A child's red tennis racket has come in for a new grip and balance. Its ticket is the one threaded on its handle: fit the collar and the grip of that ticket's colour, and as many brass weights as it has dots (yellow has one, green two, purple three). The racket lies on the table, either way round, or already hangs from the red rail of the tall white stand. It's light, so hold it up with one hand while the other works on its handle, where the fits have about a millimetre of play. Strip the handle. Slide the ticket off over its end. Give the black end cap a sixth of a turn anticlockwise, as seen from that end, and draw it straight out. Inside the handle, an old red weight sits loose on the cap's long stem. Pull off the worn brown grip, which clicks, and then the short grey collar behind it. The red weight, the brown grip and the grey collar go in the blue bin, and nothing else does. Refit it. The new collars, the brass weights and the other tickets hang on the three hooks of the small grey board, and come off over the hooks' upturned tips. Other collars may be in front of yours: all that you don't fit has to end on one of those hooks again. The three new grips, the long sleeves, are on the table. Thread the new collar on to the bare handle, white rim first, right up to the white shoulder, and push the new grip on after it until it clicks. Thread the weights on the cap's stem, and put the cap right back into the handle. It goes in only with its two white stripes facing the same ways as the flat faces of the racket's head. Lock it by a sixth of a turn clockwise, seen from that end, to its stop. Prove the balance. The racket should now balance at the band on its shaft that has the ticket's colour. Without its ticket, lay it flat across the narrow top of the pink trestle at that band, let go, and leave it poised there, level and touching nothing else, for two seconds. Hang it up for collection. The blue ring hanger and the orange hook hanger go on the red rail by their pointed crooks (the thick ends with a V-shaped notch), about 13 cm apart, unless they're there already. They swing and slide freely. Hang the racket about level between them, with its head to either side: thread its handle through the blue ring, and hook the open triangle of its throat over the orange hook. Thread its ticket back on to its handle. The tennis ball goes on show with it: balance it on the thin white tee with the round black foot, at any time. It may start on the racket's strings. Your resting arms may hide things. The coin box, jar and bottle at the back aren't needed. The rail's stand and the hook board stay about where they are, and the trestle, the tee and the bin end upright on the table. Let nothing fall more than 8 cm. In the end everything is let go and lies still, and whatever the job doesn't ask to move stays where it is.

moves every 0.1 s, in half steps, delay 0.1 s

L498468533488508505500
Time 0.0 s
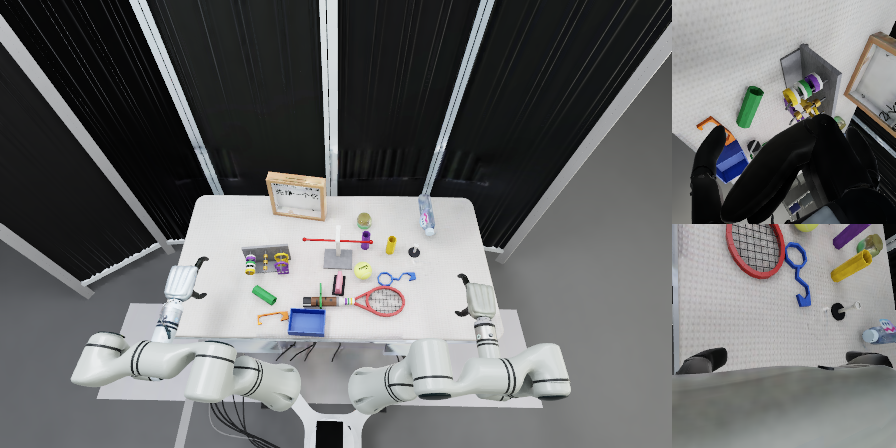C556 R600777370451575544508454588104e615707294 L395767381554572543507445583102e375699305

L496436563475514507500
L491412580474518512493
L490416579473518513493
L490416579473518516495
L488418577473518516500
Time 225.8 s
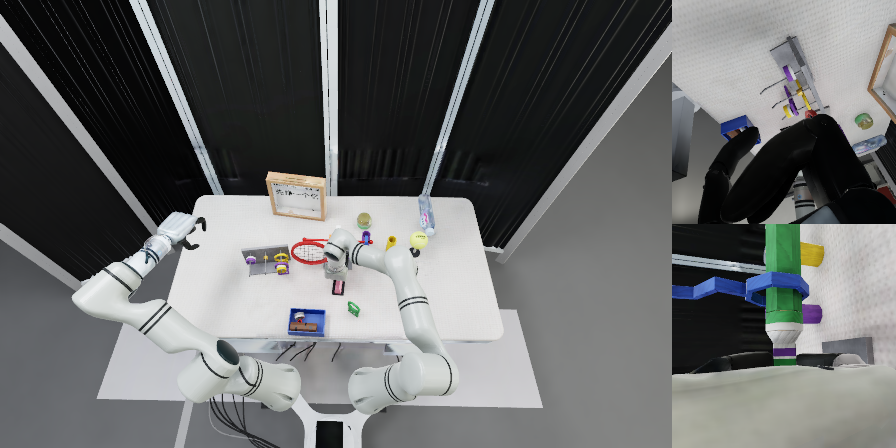C556 R510790414554527579495595471019e543704357 L393744404551586506529476593045e393663326

hold
hold
R500500497500500500521
R500500500500500500521
R502500501500500500516
R500500500500500500505
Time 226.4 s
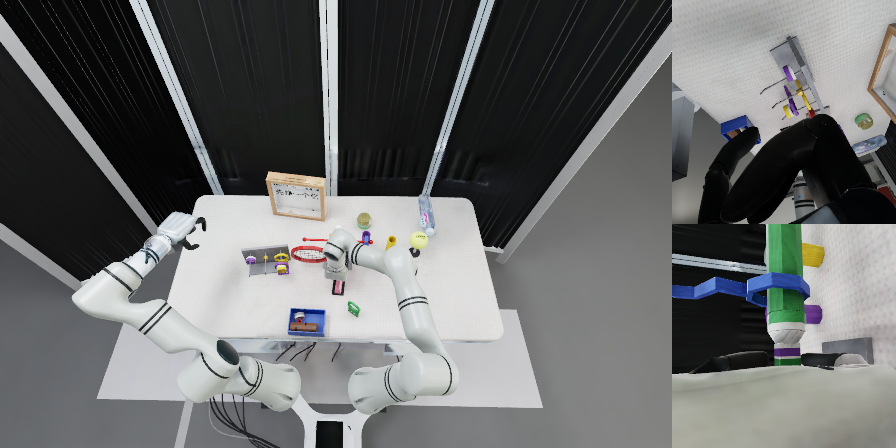C556 R510790414555527579495595471028e543704357 L393744404551586506529476593045e393663326

hold
hold
hold
hold
hold
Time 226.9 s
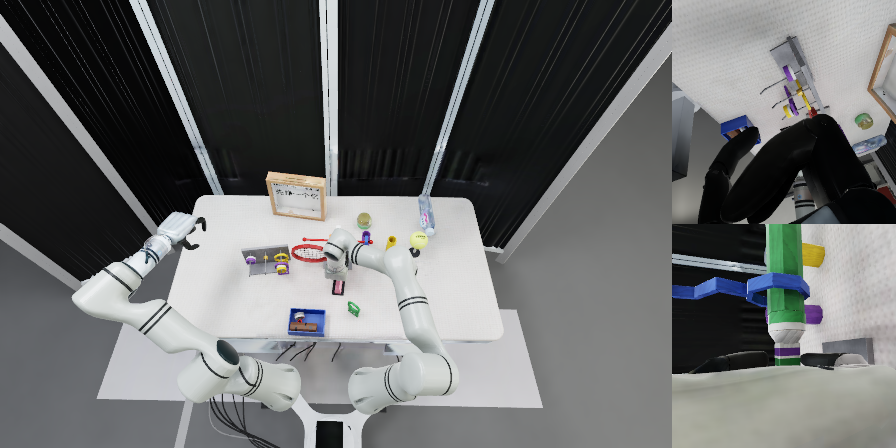C556 R510790414554527579495595471029e543704357 L393744404551586506529476593045e393663326

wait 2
R500498482500500500514
R500494463500500500514
R503486454500504503514
R504480456500510506510
R504478469501520511506
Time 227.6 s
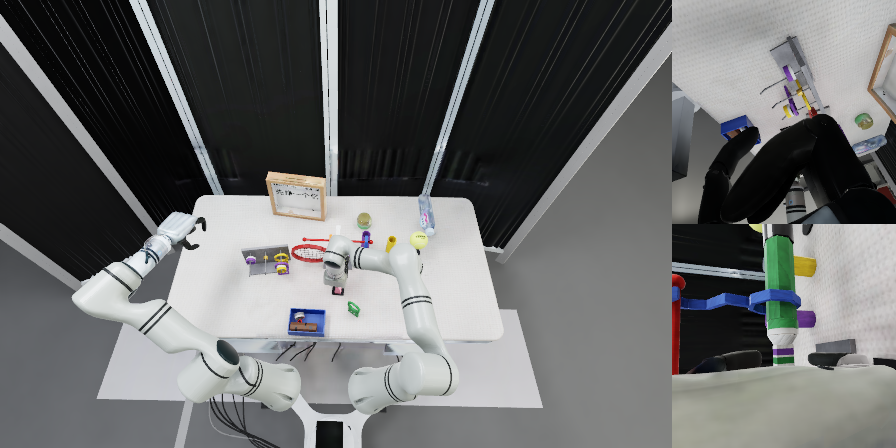C556 R510788405557528577493595470043e546701357 L393744404551586506529476593045e393663326

R503478481500530516500
R503480487501532517500
R502482486501532517500
R502480489501530517500
R502480489501530517500
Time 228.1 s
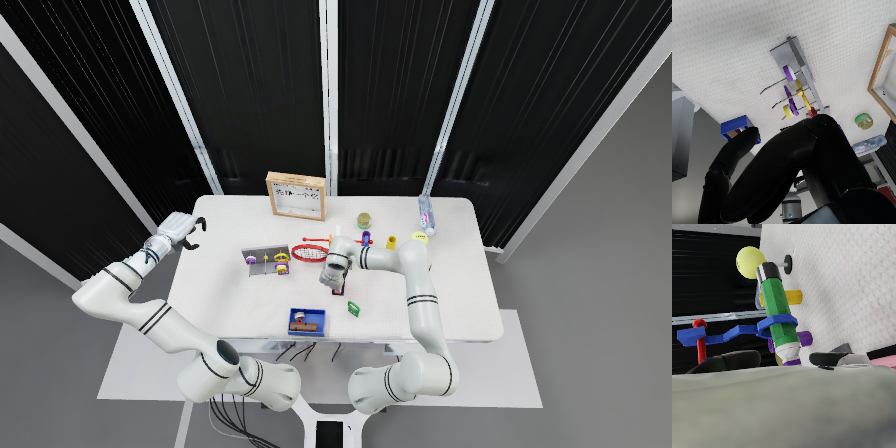C556 R511783399571537559472593476044e551697357 L393744404551586506529476593045e393663326

R502480486501532517500
R501480487501532517500
R502480489501530517500
R503480487501530517500
R502480489501532517500
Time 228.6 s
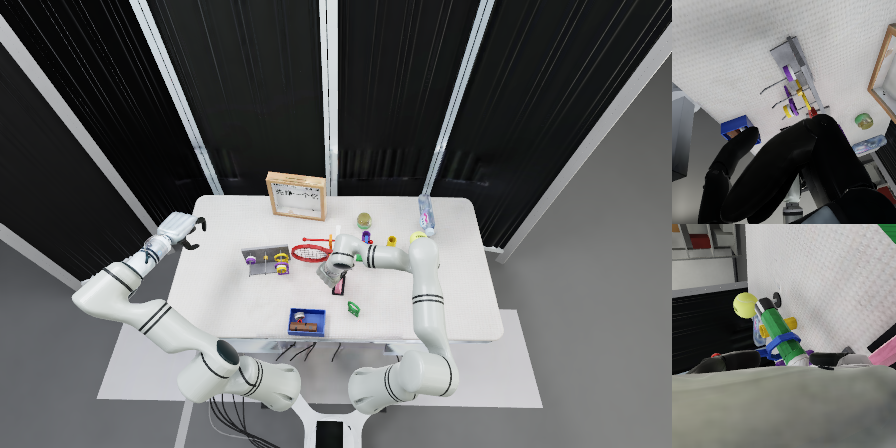C556 R511778395579549536452587488044e555694357 L393744404551586506529476593045e393663326

R502480489501532517500
R502482489500530518500
R503484487500530518500
R503484487500530518500
R503486487500530518500
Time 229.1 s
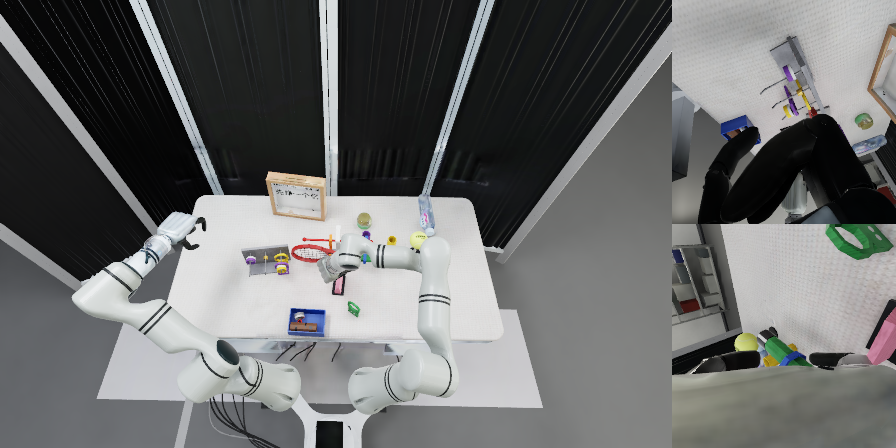C556 R511774390577562512437577504044e561692356 L393744404551586506529476593045e393663326

R505488488500530521500
R505490488500528521500
R506492487499528520500
R506494487497528521500
R506498487496528523500
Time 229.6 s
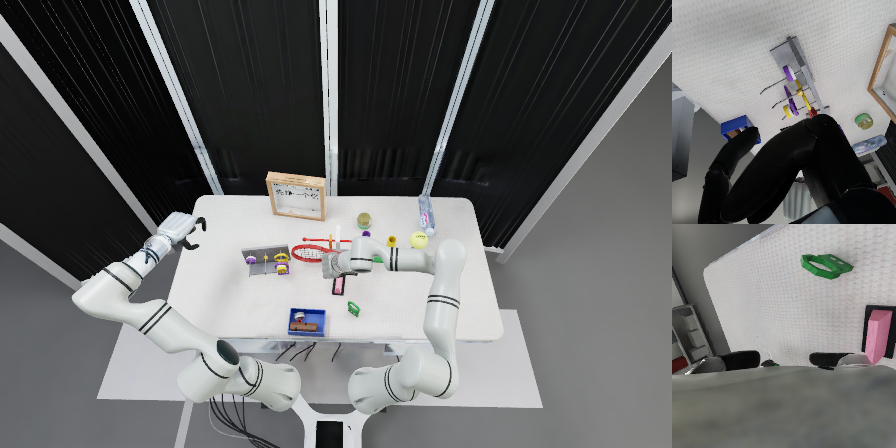C556 R512772386564576490427564523044e569692354 L393744404551586506529476593045e393663326

R506502487497526524500
R508506485496526526500
R509506487496526526500
R509510487496524526500
R508512485495522527500
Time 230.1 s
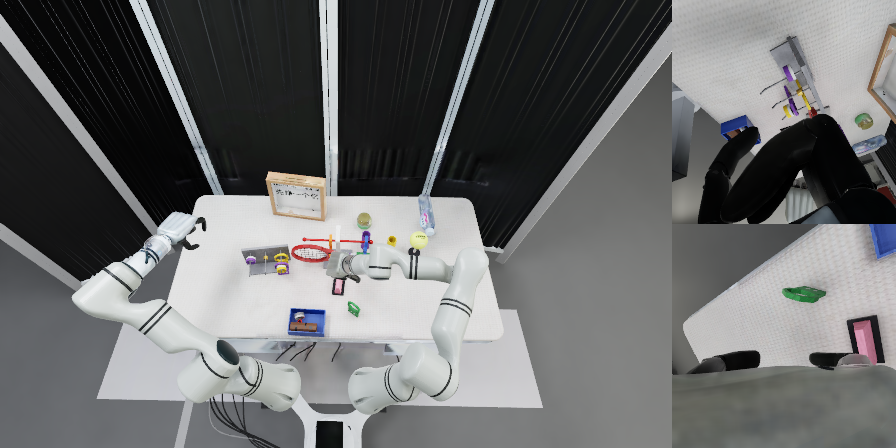C556 R513773381540588474421548539044e581697349 L393744404551586506529476593045e393663326

R509518484495520530500
R509524484494520532500
R510528482494520532508
R510528482494518532508
R509528481492518533512
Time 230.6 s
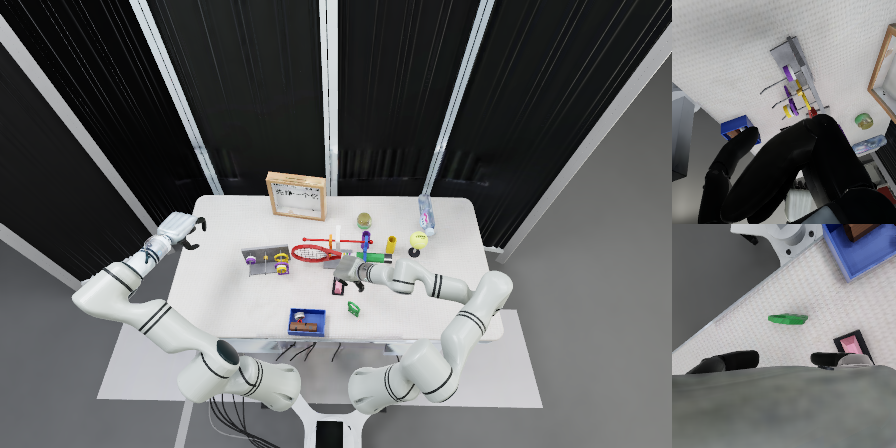C556 R515778377509593464419528552047e596709338 L393744404551586506529476593045e393663326

R509528484494518534510
R506518490496510520506
R505516488496510517510
R502516489496510520510
R508522488494512519507
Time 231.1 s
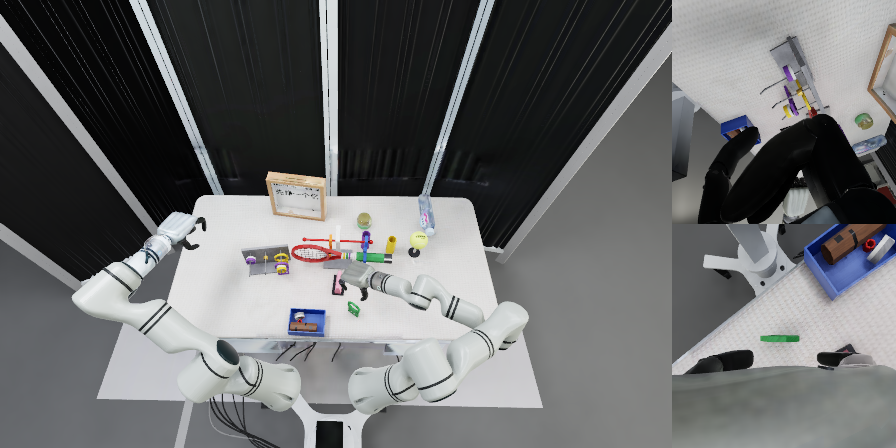C556 R516783373484590461421512560059e604721323 L393744404551586506529476593045e393663326

R505512494498508511500
R505510494499506510509
R502512494498506511509
R504516493497508513506
R505514491495508514500
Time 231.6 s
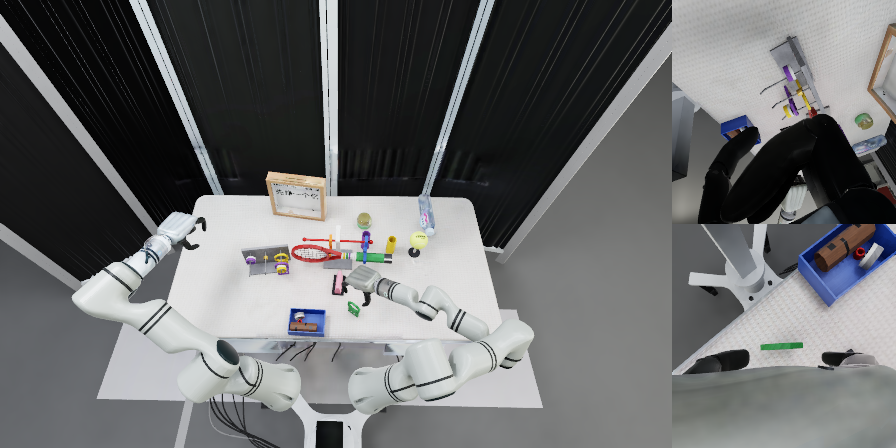C556 R517786371471587460424504565066e606726314 L393744404551586506529476593045e393663326

R505512491497508513500
R504508495499504507500
R501504498
hold
R503502503
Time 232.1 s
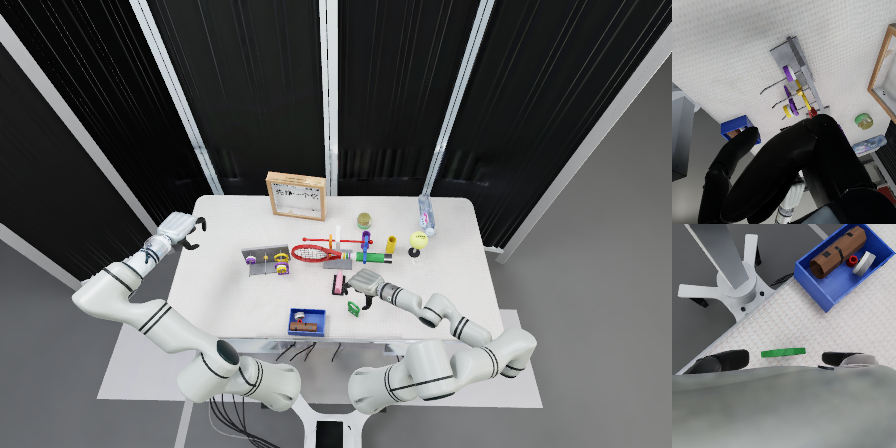C556 R517788370463584460426499568066e607727310 L393744404551586506529476593046e393663326

hold
hold
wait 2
R497516497
R497528495
R495530493
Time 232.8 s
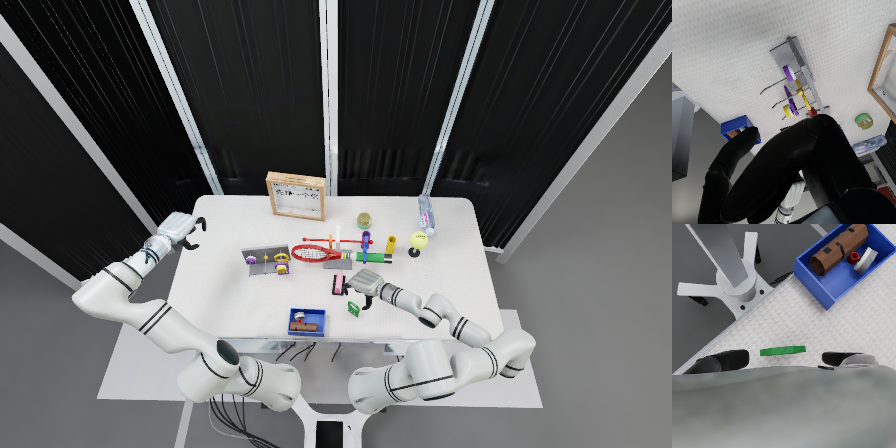C556 R517790370463584460426500567066e607728309 L393744404551586506529476593046e393663326

R497520497
R495516496
R498514496
R498514496
R498514499
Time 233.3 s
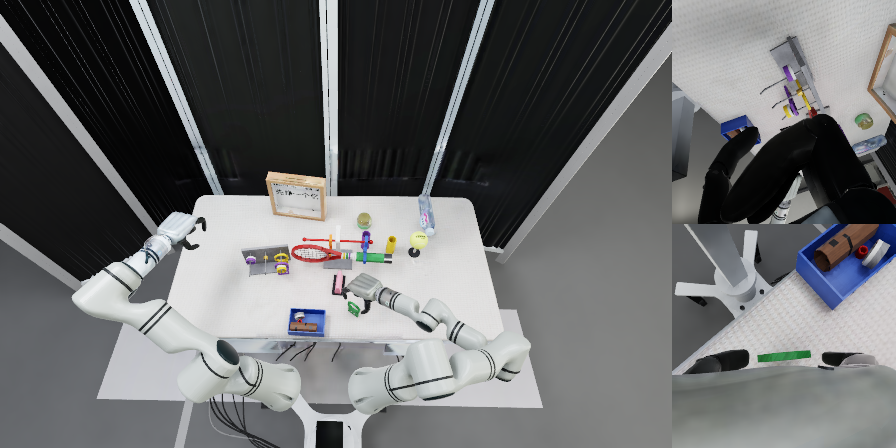C556 R516795369463584460426500568066e605732308 L393744404551586506529476593046e393663326

R497516497
R497514497
R498508499500502500460
R500502500500502500460
R500500500500500500460
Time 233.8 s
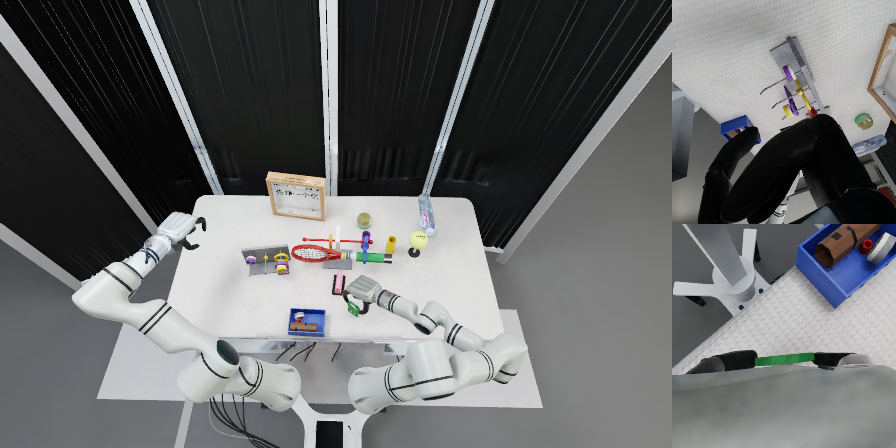C556 R516798369463584460427500568049e604733308 L393744404551586506529476593046e393663326

R498500499500500500460
R500498500500500500460
R500498500500500500460
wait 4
R513474509499504502490
R525448520497506500490
R545456531496518499490
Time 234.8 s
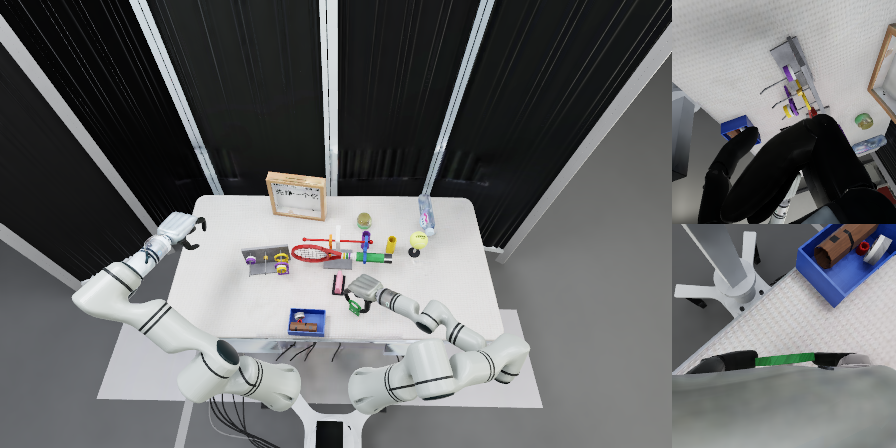C556 R518794370462583460428500569048e605732307 L393744404551586506529476593046e393663326

R556474533494526498490
R548490524496522499490
R546492524496524499490
R554492529493530499490
R543494524494522498490
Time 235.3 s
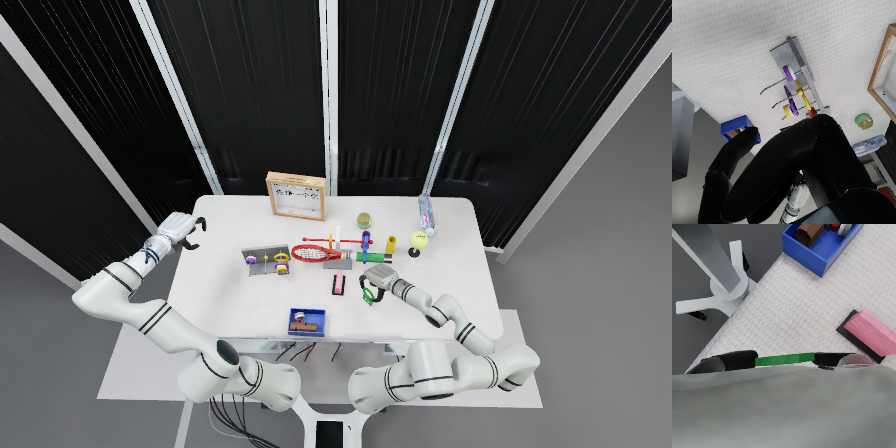C556 R530788377455582465444504583048e607732302 L393744404551586506529476593046e393663326

R543494524494522498490
R552490529493530499490
R544494523496524499490
R541494523496522499490
R552492532493528499490
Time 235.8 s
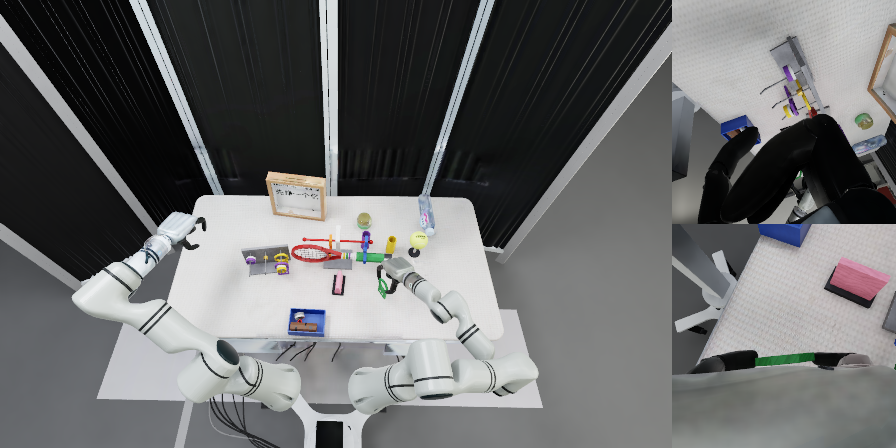C556 R542786384449581471464510593048e605735300 L393744404551586506529476593046e393663326

R543494527495522496490
R539496529495522496490
R547496538493528499490
R539496531496522499490
R529502536494520498490
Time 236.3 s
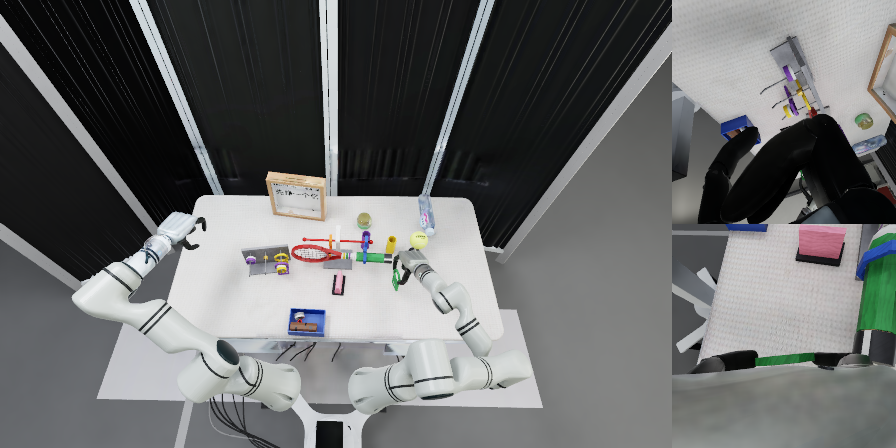C556 R554785392444580480486515598048e602737304 L393744404551586506529476593046e393663326

R530506550491526498490
R527504545493520496490
R509510542494512498490
R497516546494512498490
R493516542494510498490
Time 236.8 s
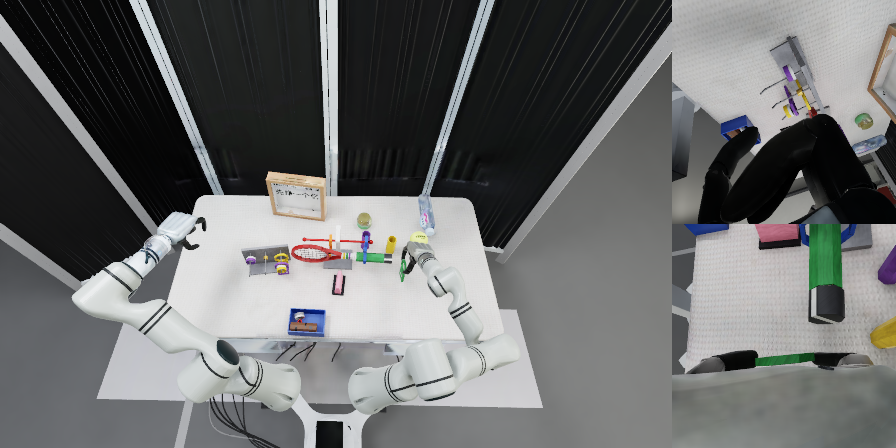C556 R560787403443581484504522597048e598738314 L393744404551586506529476593046e393663326

R493512536496506499490
R496508523
R488504514498502499490
R482504511
R481504507
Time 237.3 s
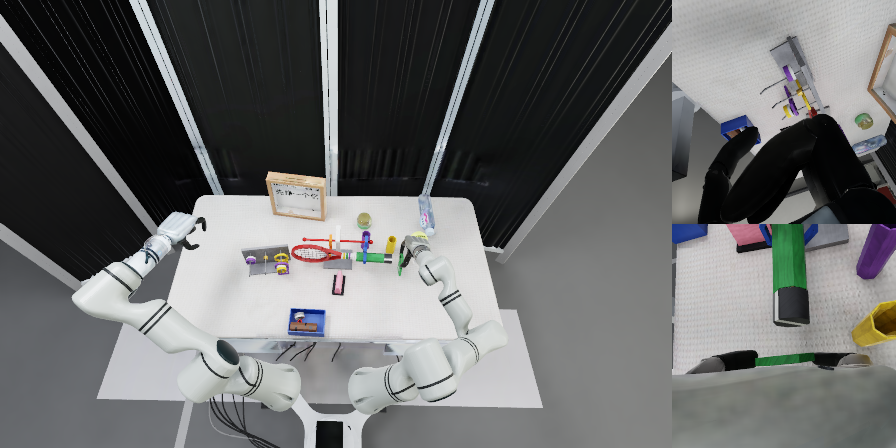C556 R559789409443581485509525597048e594739322 L393744404551586506529476593046e393663326

R485504505
R485504505
R483504507498502499490
R485504505
R490504502
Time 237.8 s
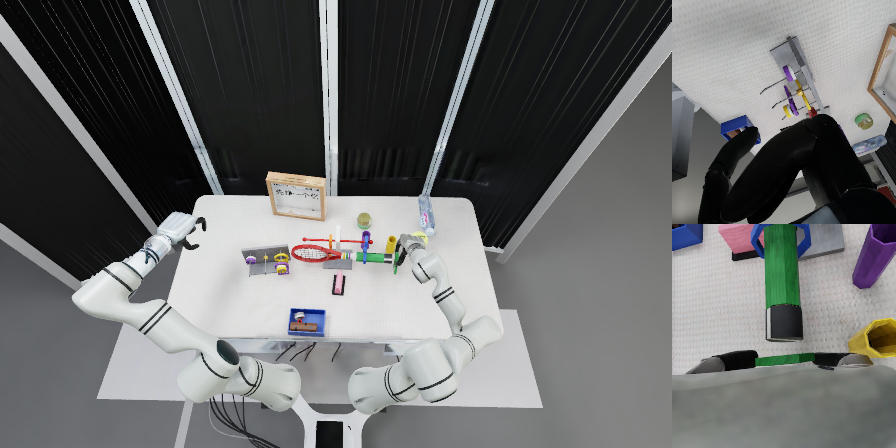C556 R555790411444581485510525596048e591740325 L393744404551586506529476593046e393663326

R497504500
hold
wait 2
R492502501500506500490
R483502501500510497490
R479500500
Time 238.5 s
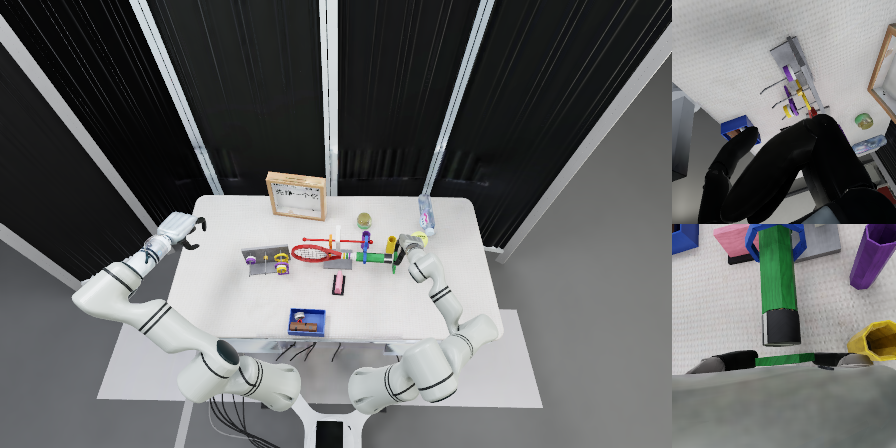C556 R554790411443581487514525596048e589740326 L393744404551586506529476593046e393663326

R480498501
R486500501
R486500501
R484500500
R483500501
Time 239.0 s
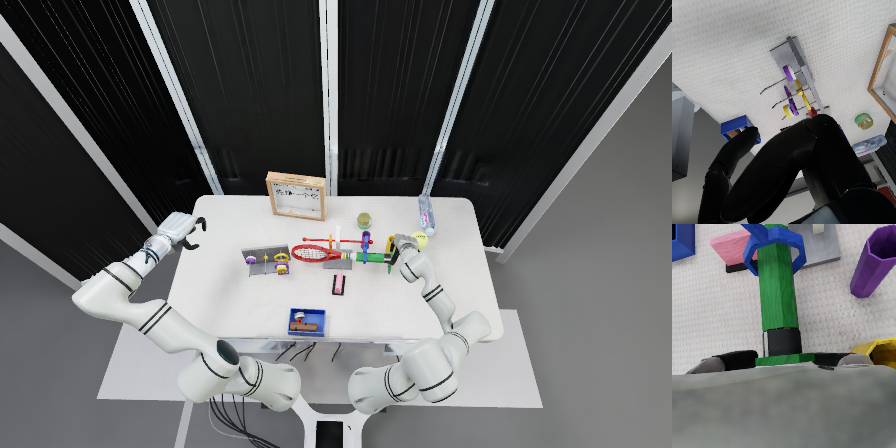C556 R550790412444582487515525596048e586742328 L393744404551586506529476593046e393663326

R489500501
hold
hold
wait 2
R480500501
R465500501
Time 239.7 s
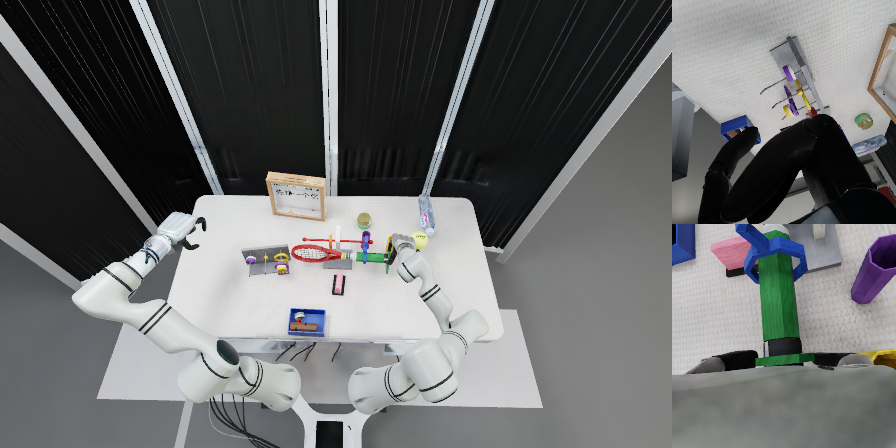C556 R548790412444582487515525596048e584742329 L393744404551586506529476593046e393663326

R469500502
R477500502507500501490
R477500502513500501490
R477502499514498499490
R484502500511500499490e504504493
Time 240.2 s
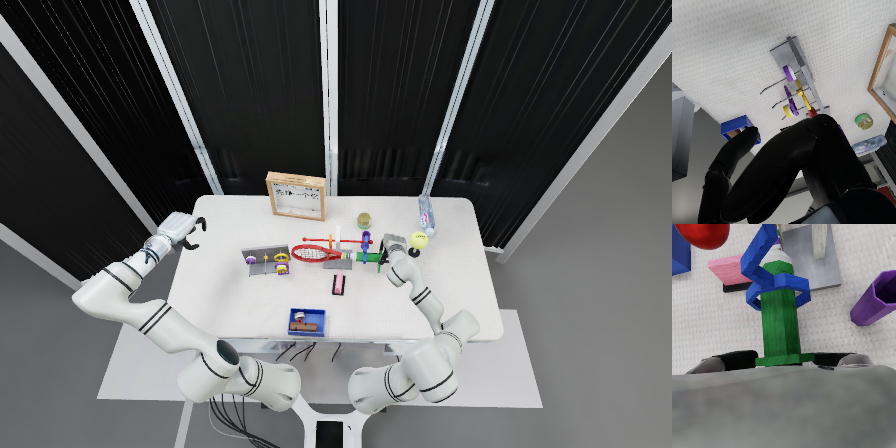C556 R540790412444582492514519597048e580745329 L393744404551586506529476593046e393663326

R493500499506500500490e510492501
R494500500505498497490
R490500502510500498490
R484504500510500498490
R487504499508500499490e504500498
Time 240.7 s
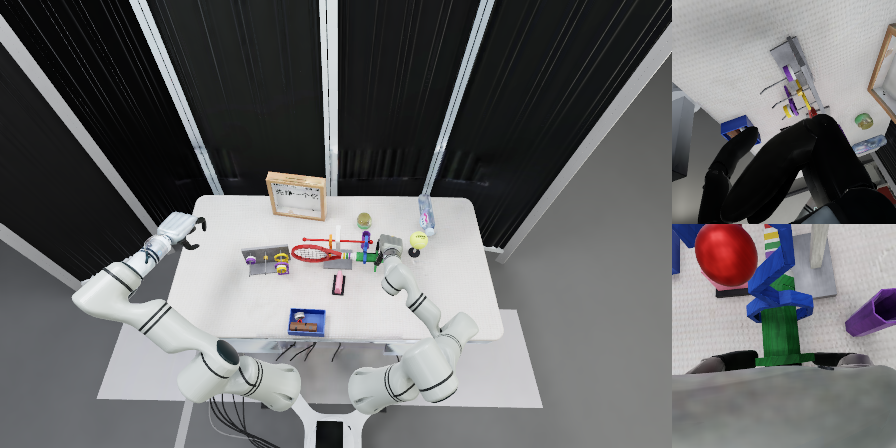C556 R537791412445583498515512598048e580746328 L393744404551586506529476593046e393663326

R493500499504500501528e509492502
R503500500501498498528
R503500500501500498523
R503500500501500498507
hold
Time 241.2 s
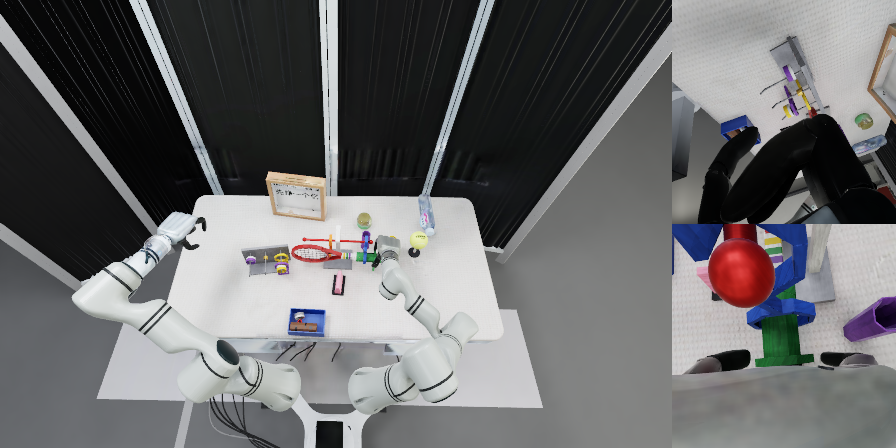C556 R535791413445583501515509599064e581746327 L393744404551586506529476593046e393663326

hold
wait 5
R510472501500500500505
R521444500500500500505
R533428502500500500505
R535428496
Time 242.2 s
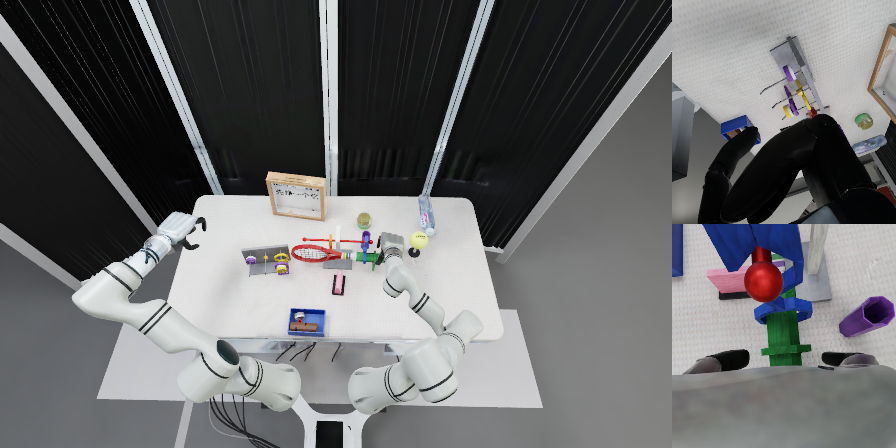C556 R538784412445583501515509599066e584743328 L393744404551586506529476593046e393663326

R543424490
R550420482
R555418479
R558418479e535464491
R535452488e517486493
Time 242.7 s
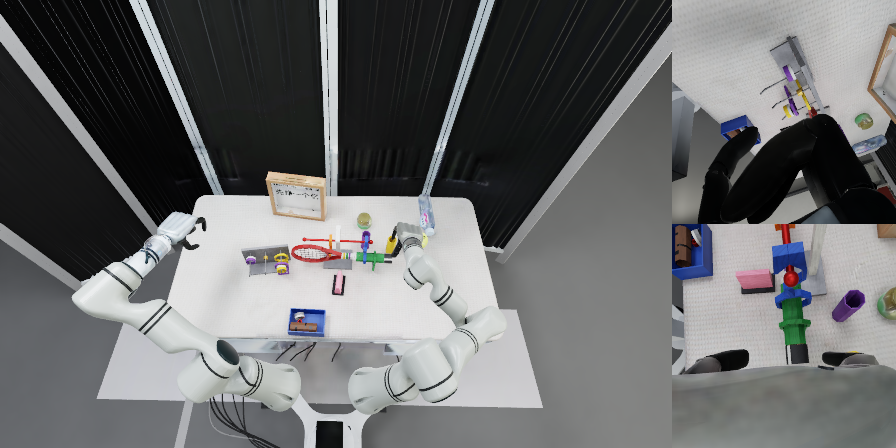C556 R550764408445583500514509599067e593733329 L393744404551586506529476593046e393663326

R511488496
R500504497
hold
hold
hold
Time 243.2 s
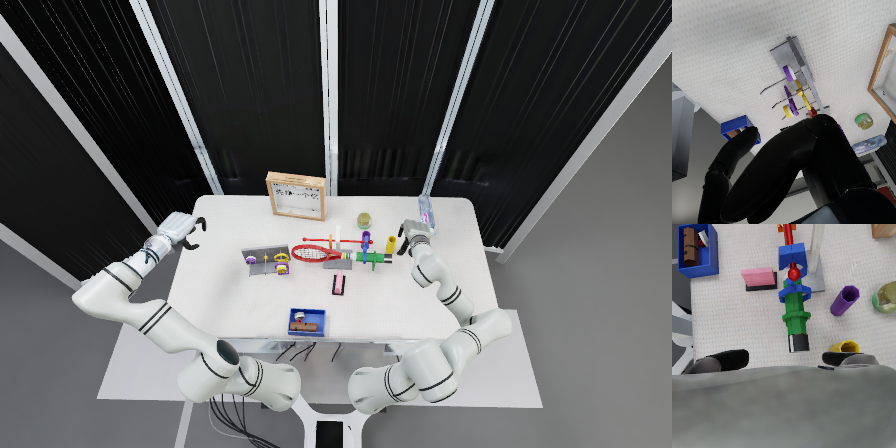C556 R553760407445583501515509599067e595731328 L393744404551586506529476593046e393663326

hold
hold
hold
hold
hold
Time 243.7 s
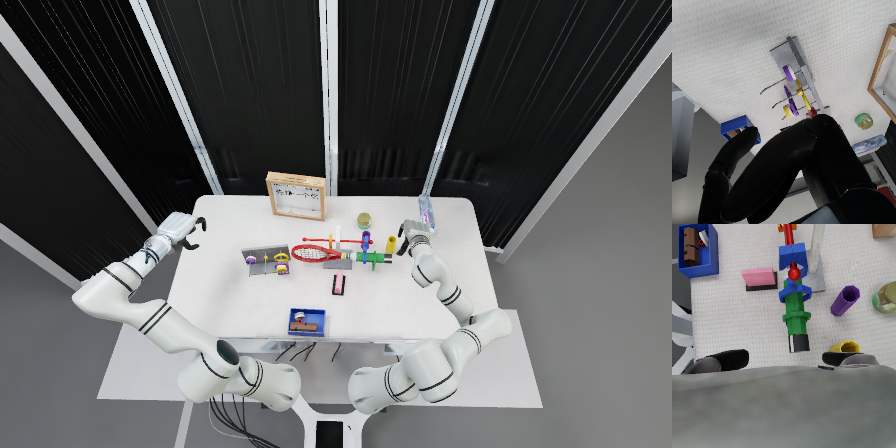C556 R553760407445583500514509599067e595731328 L393744404551586506529476593046e393663326

hold
hold
hold
hold
hold
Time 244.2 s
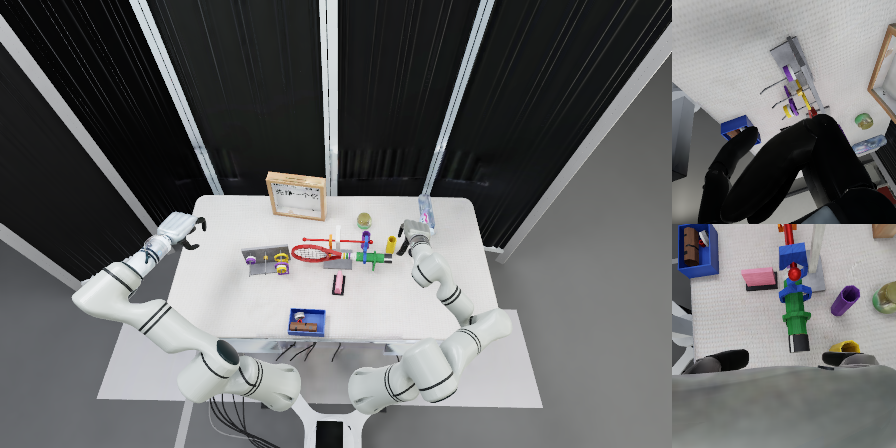C556 R553760407445583500514509599067e595731328 L393744404551586506529476593046e393663326

done
